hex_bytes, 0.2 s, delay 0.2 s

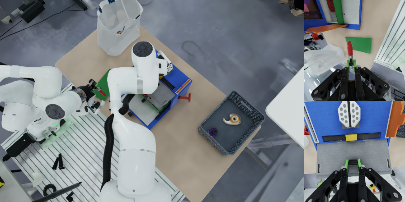R -15 943 381, 6 100 7, 72 0 -70, 27. L -306 1011 390, 18 77 61, -57 59 -57, 14. Camera 1183, 0 96 29, 100 0 0

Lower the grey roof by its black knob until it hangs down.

80E7FF7F38017EE7FCFF9800800800800800800FFF
